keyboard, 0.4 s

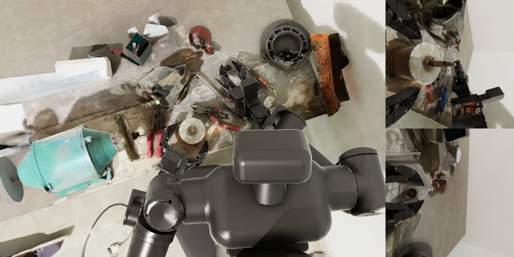R 121 1371 458, -36 39 85, 92 0 39, 32. L -1 1370 232, 45 36 82, 88 0 -48, 103. Camera 1410, 0 98 17, 100 0 0

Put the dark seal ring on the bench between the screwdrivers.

R> d4 r56 s8 L> a18 r40 s33 x1
